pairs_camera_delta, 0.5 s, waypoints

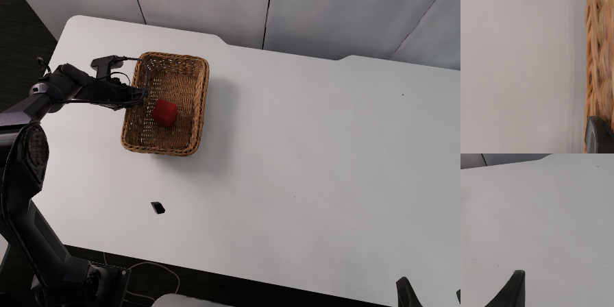R 326 219 507, 4 -64 77, 98 19 11, 99. L -252 -140 858, 37 2 93, 93 -5 -37, 13. Camera 833, 0 -33 -94

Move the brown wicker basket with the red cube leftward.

R: position x=+0 y=+0 z=+0 | L: position x=-59 y=-9 z=+5 rotation rx=-0.1 ry=+1.8 rz=+1.6 grip=-13
